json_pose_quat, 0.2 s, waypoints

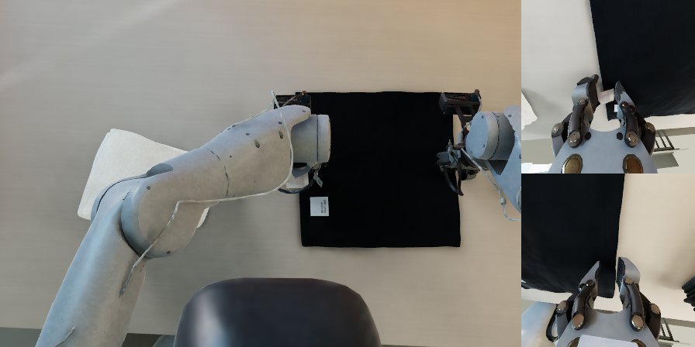R 439 -357 15, -1 8 -100, 5 -100 -8, 27. L 423 -62 15, 1 -8 -100, 5 -100 8, 26. Camera 189 7 1271, 17 1 -99, 5 -100 0
{"right": {"position": [0.439, -0.357, 0.015], "rotation": [0.040, -0.999, -0.025, 0.004], "gripper": 0.027}, "left": {"position": [0.423, -0.062, 0.015], "rotation": [0.039, 0.999, 0.025, 0.002], "gripper": 0.026}}

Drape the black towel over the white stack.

{"right": {"position": [0.438, -0.361, 0.015], "rotation": [0.036, -0.999, -0.025, 0.004], "gripper": 0.000}, "left": {"position": [0.423, -0.060, 0.014], "rotation": [0.038, 0.999, 0.029, -0.001], "gripper": 0.000}}
